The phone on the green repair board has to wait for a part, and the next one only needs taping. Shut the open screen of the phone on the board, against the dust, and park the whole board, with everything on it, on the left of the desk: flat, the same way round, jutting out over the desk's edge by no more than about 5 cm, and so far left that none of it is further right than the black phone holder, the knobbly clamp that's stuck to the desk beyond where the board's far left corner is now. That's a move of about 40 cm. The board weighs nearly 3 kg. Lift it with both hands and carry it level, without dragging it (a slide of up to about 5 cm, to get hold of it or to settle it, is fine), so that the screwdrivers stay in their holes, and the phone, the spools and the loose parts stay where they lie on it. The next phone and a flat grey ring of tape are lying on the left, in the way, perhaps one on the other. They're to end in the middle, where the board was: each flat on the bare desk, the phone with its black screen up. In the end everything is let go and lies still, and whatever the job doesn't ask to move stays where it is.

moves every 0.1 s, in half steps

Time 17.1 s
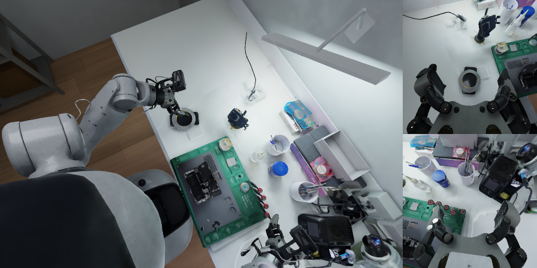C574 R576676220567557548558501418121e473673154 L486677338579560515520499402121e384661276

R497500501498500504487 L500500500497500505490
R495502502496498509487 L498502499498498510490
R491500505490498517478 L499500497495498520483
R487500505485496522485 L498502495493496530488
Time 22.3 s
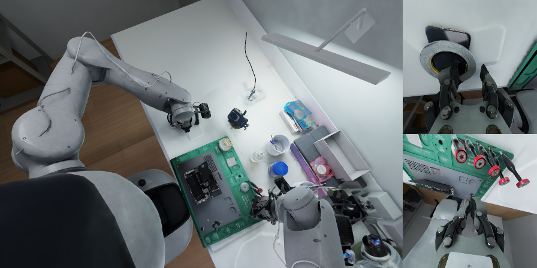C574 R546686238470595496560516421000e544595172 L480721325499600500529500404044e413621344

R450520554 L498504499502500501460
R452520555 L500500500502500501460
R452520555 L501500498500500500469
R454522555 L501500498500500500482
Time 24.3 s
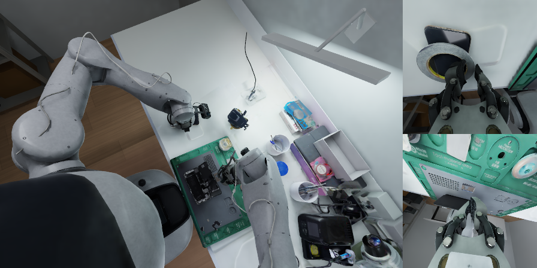C574 R523705265469595495561516422000e537611198 L479722325499600500529501404018e413621344

R500508500e497496507
R503504499e497492505
R505500498
R504500500
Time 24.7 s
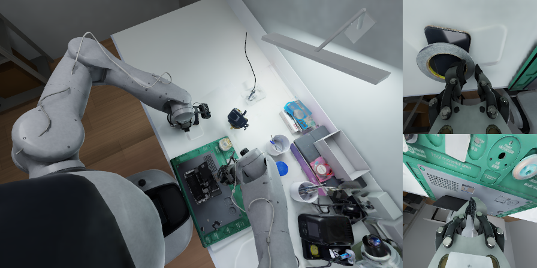C574 R523706265469595495561516422000e537610199 L479722325499600500529501404018e413621344

hold
hold
R496500498 L502486501
R491500496 L502470501
R478498490 L521460521501502498490
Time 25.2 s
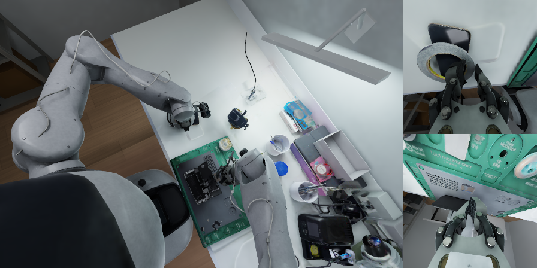C574 R522706264469595495561515422000e537610198 L480718326498600500528501404018e413619344

R471496486 L537458540501506498490
R480496491 L530472534
R482496491 L536490537501504498490
R480494491 L542500547500506500490
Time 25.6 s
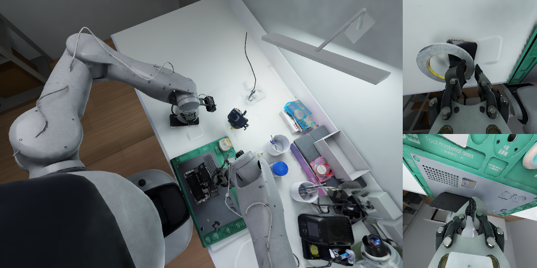C574 R518706262469595495561515422000e538610196 L486714333498600500524500403018e416618344

R475492488 L552500563501506498490
R484492492 L536500541
R484494492e504482497 L536500541503502499490
R480494491e504480497 L543502549500506500490
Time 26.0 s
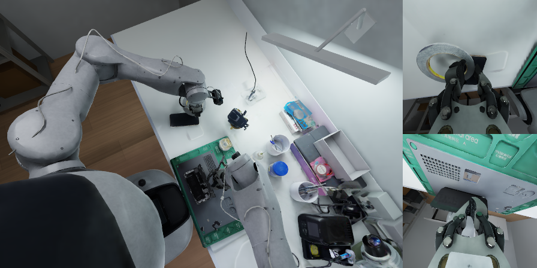C574 R514704260469595495560516422000e539609195 L493714342498600500520500402018e422620344

R479496483 L551502560501506498490
R482496487 L537502544
R484498488 L536502541503504499490
R479498488 L543502549500508500490
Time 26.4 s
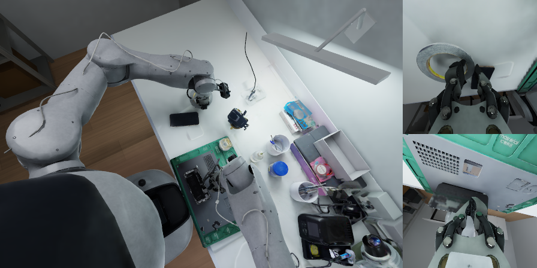C574 R510704258469595495561515422000e539607193 L501715352499600500516500401018e430621342

R475500483e502484496 L549502559500506500490
R481500489e501480503 L533502542
R484502483 L533516538502502501490
R470504479 L537530544502506501490
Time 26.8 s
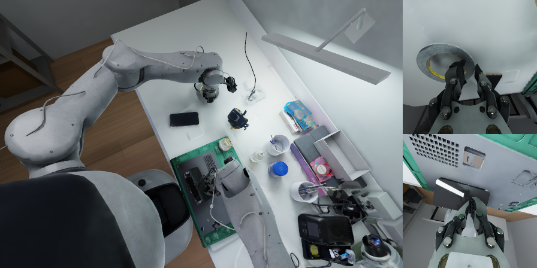C574 R506705255469595495561515422000e540605193 L509717361499600500512500401018e440623339

R475502483 L527522531
R474508485e499490502 L511524514
R472514484e499490506 L505536507
R470526479 L499532502
